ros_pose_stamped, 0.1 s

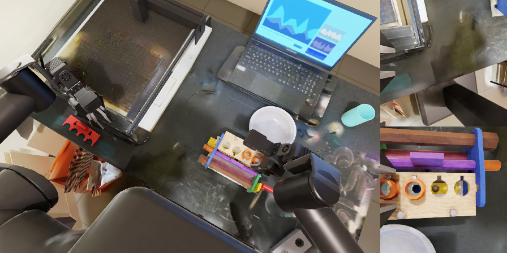R 368 -130 121, 0 25 -97, 100 0 0, 41. L 226 384 147, -21 -45 -87, -96 25 10, 25. Camera 166 16 899, 24 13 -96, 49 -87 0
right_pose: {position: {x: 0.3685, y: -0.1299, z: 0.1210}, orientation: {x: -0.701, y: -0.702, z: -0.090, w: 0.088}}
right_gripper: {position: 0.0410}
left_pose: {position: {x: 0.2257, y: 0.3838, z: 0.1474}, orientation: {x: 0.601, y: -0.757, z: 0.115, w: 0.231}}
left_gripper: {position: 0.0252}

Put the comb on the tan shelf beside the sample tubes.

right_pose: {position: {x: 0.3687, y: -0.1299, z: 0.1212}, orientation: {x: -0.701, y: -0.702, z: -0.090, w: 0.088}}
right_gripper: {position: 0.0419}
left_pose: {position: {x: 0.2064, y: 0.4556, z: 0.1463}, orientation: {x: 0.626, y: -0.735, z: 0.129, w: 0.226}}
left_gripper: {position: 0.0247}
